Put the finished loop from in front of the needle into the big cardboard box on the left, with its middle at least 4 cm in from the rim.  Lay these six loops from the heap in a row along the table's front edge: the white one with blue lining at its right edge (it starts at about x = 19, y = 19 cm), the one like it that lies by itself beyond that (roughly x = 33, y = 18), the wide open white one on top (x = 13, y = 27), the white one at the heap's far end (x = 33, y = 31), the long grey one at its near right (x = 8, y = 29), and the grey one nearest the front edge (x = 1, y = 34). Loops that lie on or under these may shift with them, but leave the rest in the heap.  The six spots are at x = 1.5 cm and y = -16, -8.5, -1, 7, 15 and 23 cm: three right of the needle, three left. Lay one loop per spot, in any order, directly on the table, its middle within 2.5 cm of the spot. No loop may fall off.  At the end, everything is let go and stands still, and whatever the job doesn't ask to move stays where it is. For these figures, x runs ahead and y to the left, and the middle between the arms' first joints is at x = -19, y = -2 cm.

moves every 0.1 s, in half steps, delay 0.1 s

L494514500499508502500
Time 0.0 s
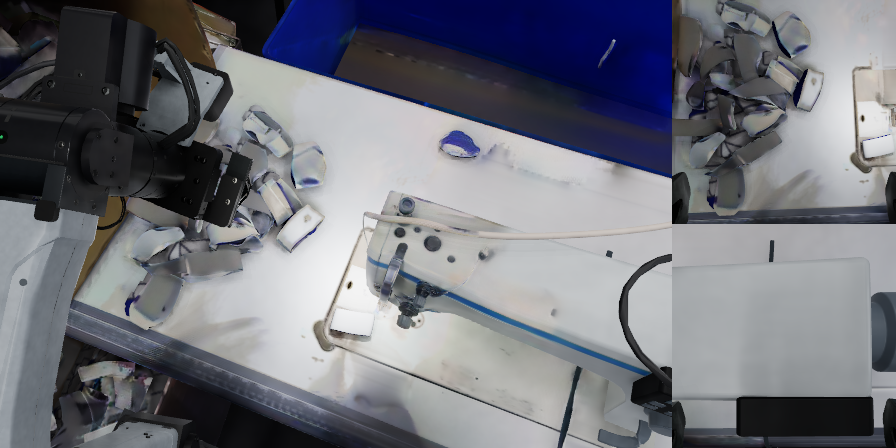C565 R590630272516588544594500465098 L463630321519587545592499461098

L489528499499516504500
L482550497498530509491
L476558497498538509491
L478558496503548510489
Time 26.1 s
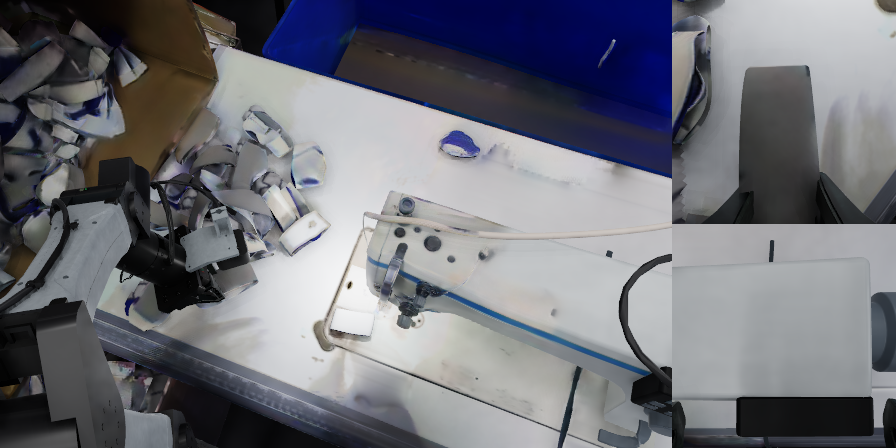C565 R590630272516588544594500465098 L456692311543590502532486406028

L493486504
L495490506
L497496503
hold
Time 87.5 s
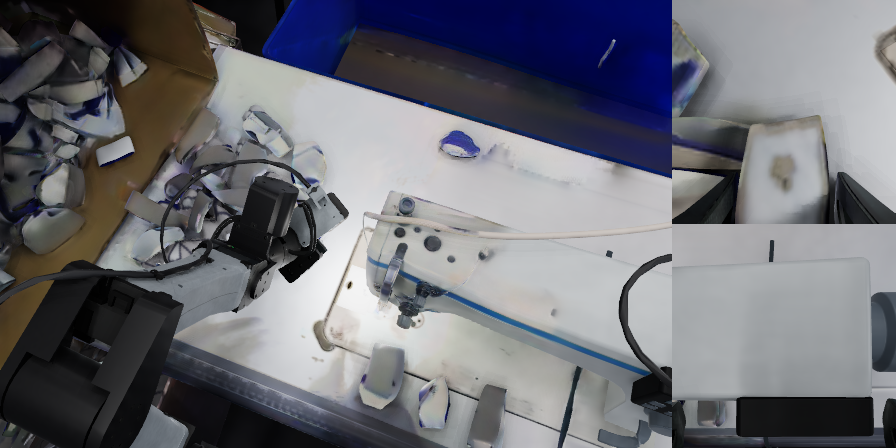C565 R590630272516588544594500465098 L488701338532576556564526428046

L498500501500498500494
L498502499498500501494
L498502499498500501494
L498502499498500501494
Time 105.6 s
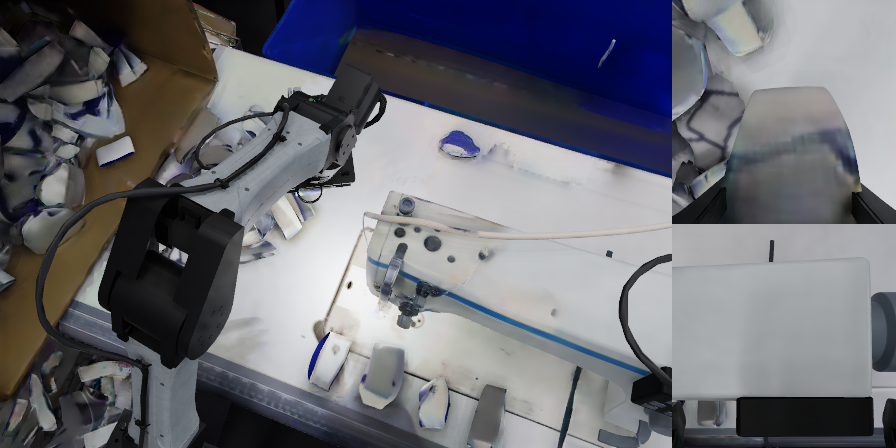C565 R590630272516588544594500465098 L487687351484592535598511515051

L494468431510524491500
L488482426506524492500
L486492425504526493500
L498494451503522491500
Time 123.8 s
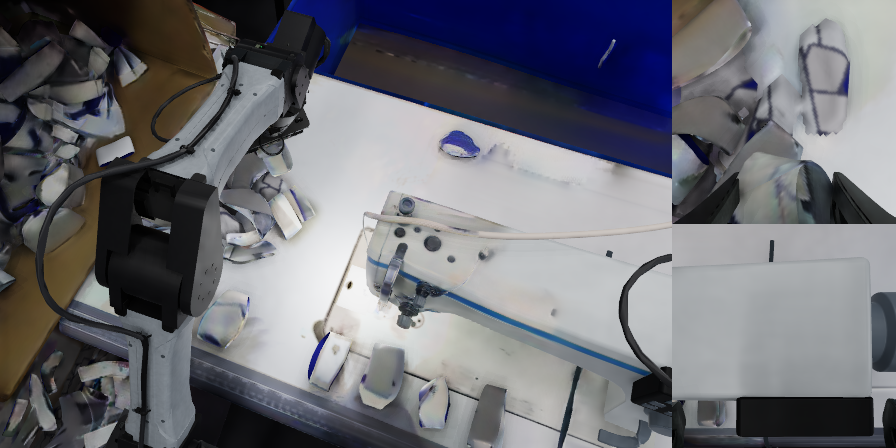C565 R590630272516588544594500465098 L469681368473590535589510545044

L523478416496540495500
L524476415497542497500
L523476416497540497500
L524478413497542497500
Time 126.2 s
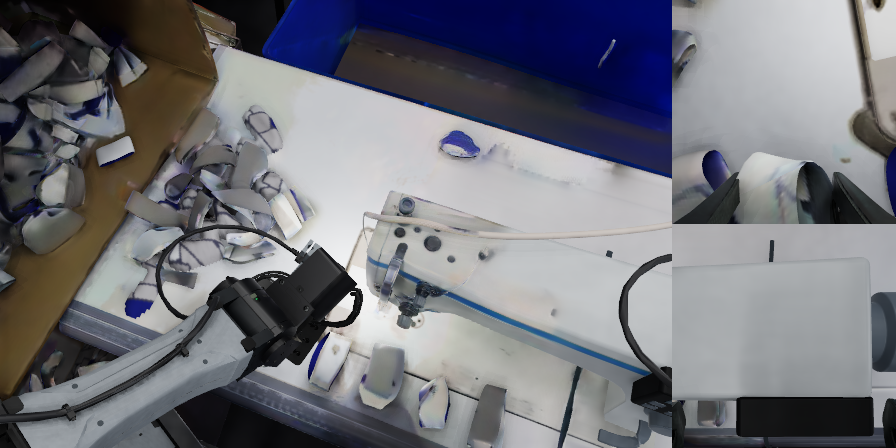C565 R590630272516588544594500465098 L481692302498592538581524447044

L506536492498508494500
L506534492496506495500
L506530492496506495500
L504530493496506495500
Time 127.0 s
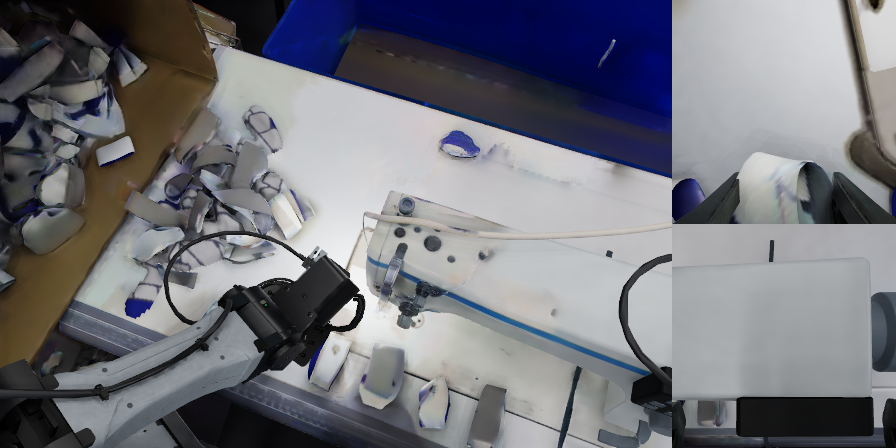C565 R590630272516588544594500465098 L483699303499592540580524445044

L498516486494504495500
L497516484495504497500
L495516483493504498500
L495516483493504498500
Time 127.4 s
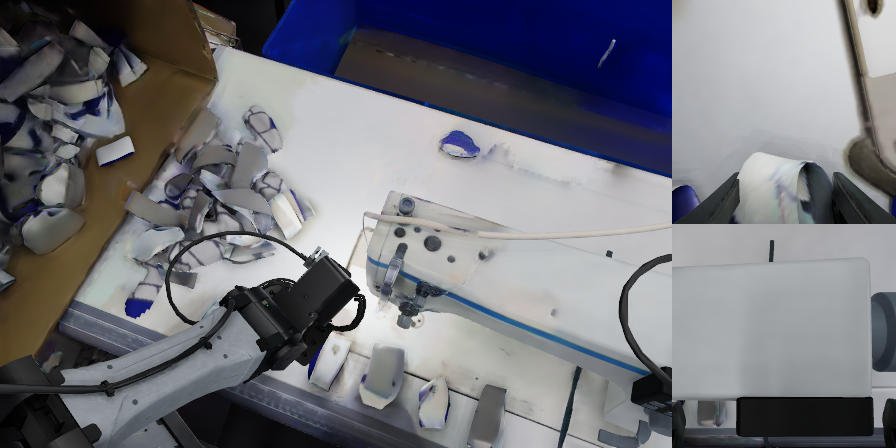C565 R590630272516588544594500465098 L483700303500592540580524445044

L498512486495504497500
L500504492497502497520
L501498498499502496520
L502496501501500496512
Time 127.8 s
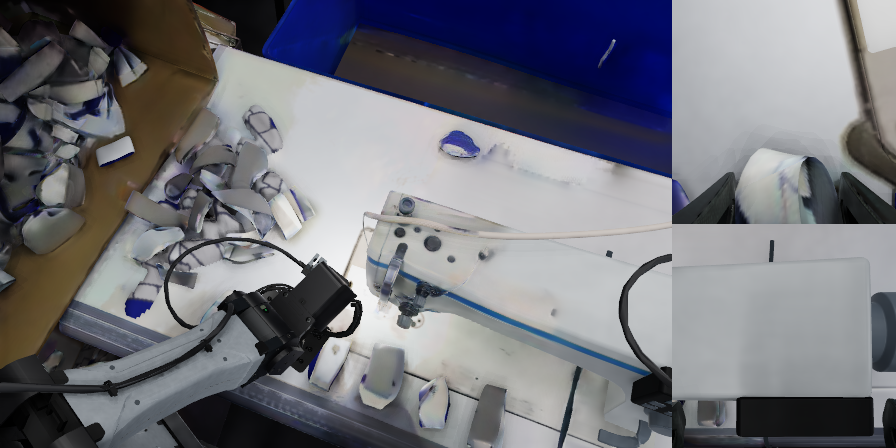C565 R590630272516588544594500465098 L482702301500593537579523443057

L501496502
hold
hold
hold
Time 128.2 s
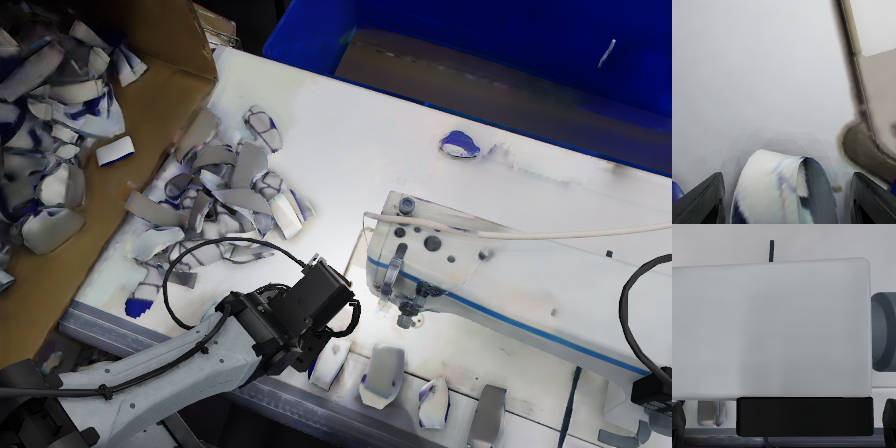C565 R590630272516588544594500465098 L483701301502593538579522443063

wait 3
L500476492
L499454484
L498424471
L500404465
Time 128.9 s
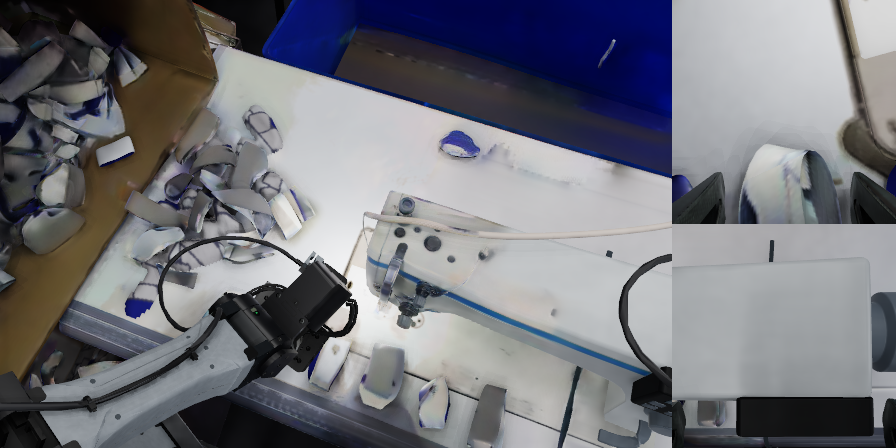C565 R590630272516588544594500465098 L482698301503592539580521443063

L495386464497498505500
L483380463494496508500
L473398464493496512500
L469418468494496514500
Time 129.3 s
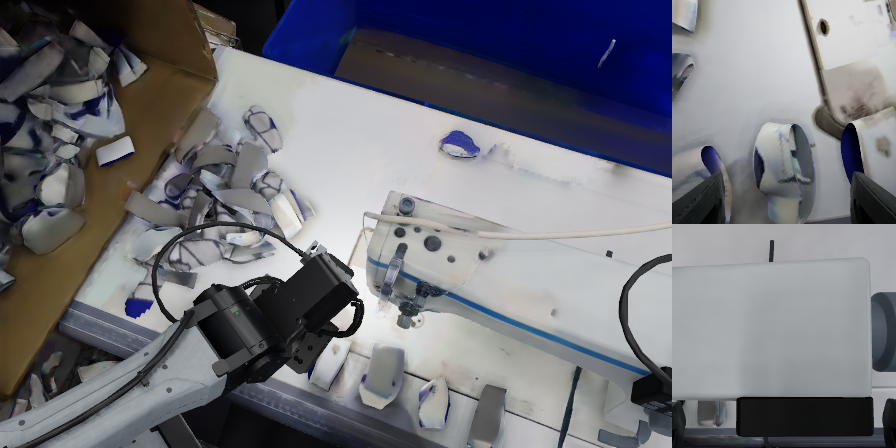C565 R590630272516588544594500465098 L485680298508591540580518443063

L470456471494496514500
L473478481496496514500
L480490489497496511500
L486488496500498508500
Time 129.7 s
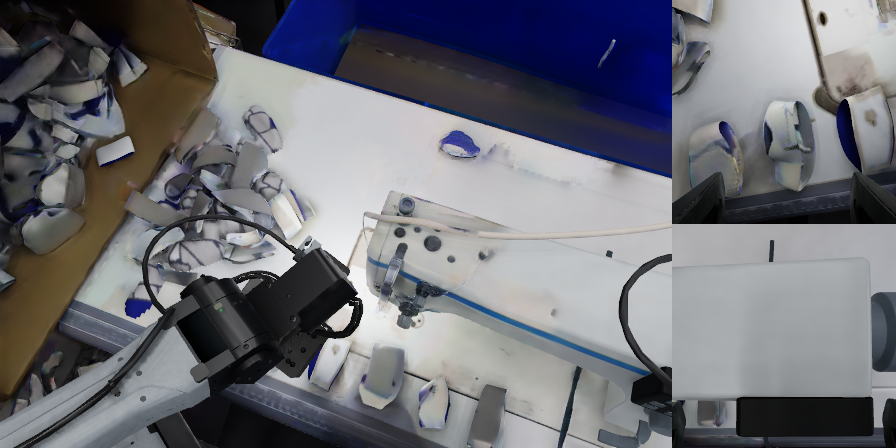C565 R590630272516588544594500465098 L483673294505593537580518442063

L491486498502498506500
L494486500504498505500
L496486501504498505500
L497490503
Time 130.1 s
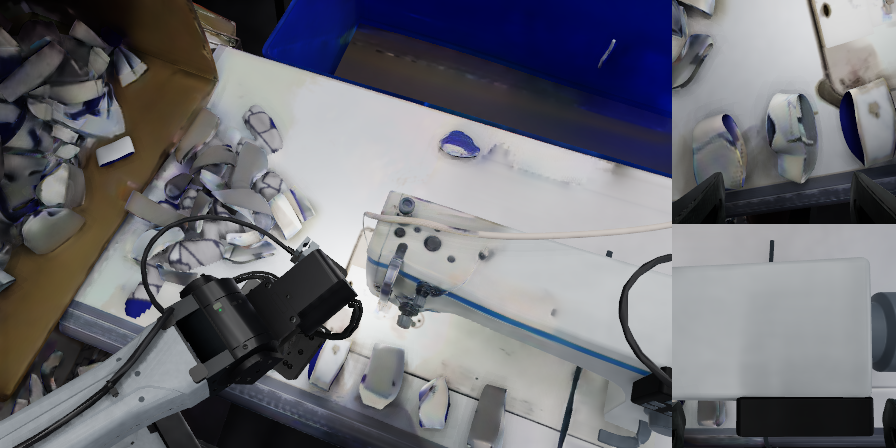C565 R590630272516588544594500465098 L482672294504593537579520443063

L497496503
hold
hold
hold
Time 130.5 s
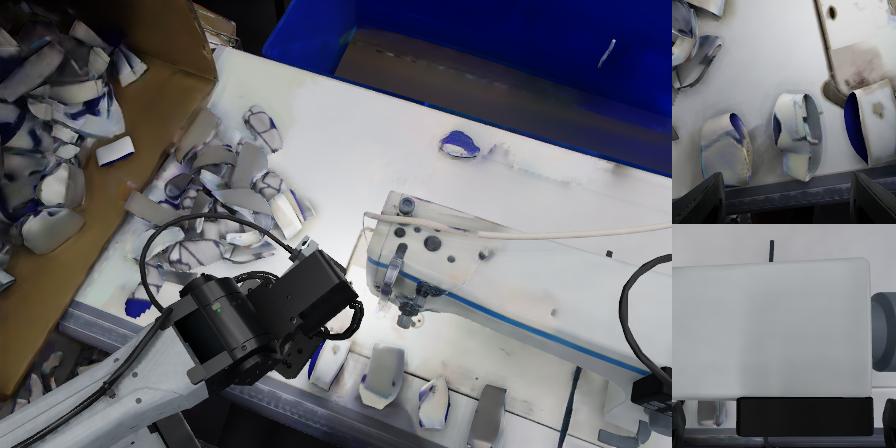C565 R590630272516588544594500465098 L481671294502592538580521444063

hold
hold
hold
hold
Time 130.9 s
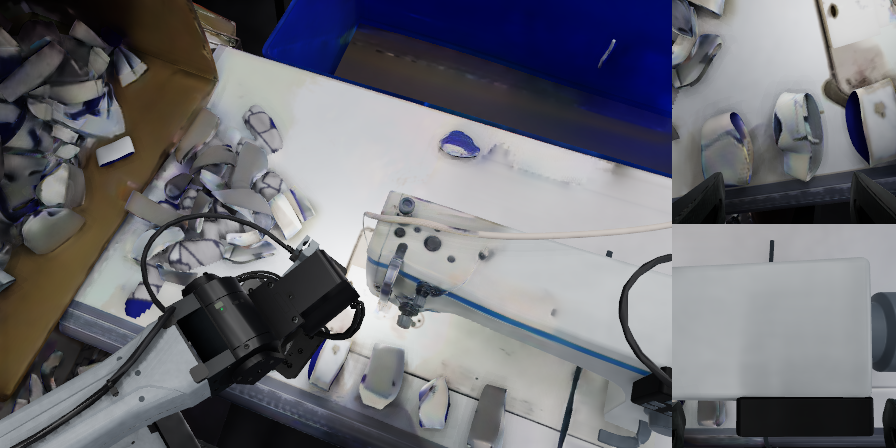C565 R590630272516588544594500465098 L481672294502593538580522444063

hold
hold
hold
hold
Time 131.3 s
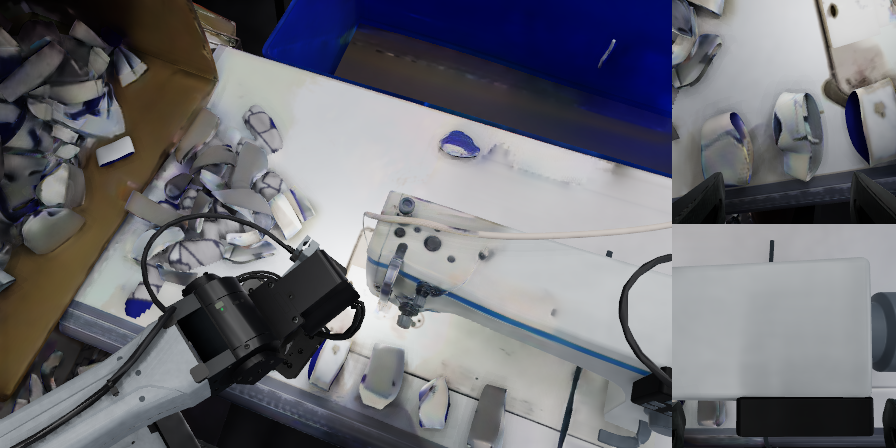C565 R590630272516588544594500465098 L481672294502593538580522444063

hold
hold
hold
hold
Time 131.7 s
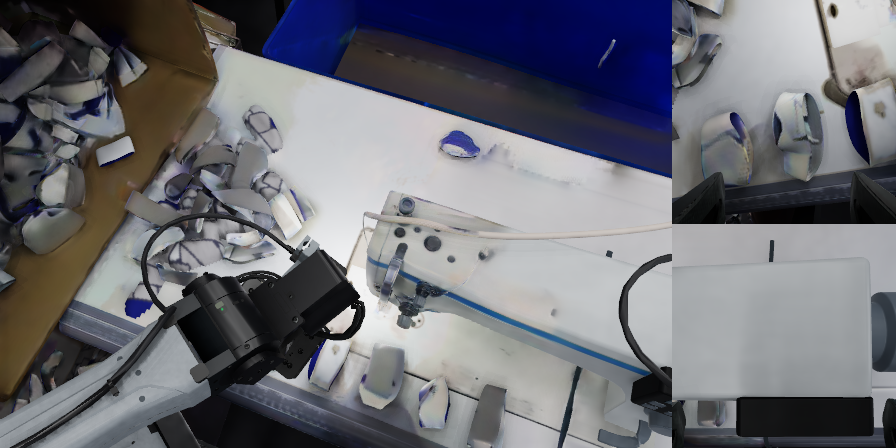C565 R590630272516588544594500465098 L481672294502593538580522444063

hold
hold
hold
hold
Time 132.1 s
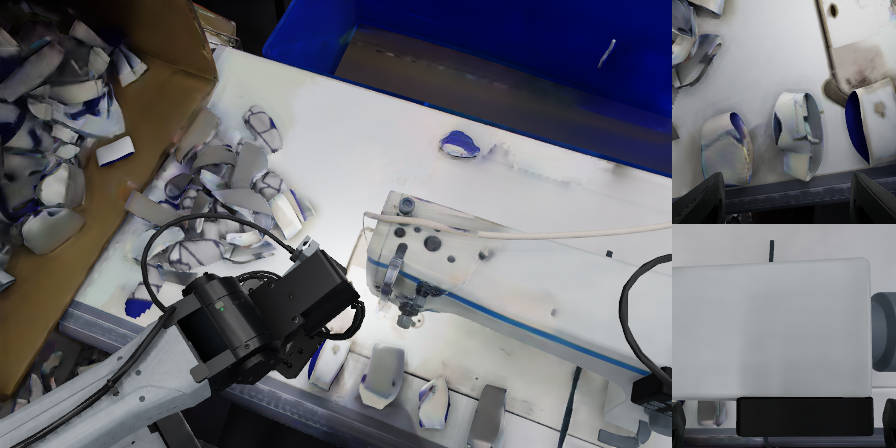C565 R590630272516588544594500465098 L481672294502593538580522444063

done
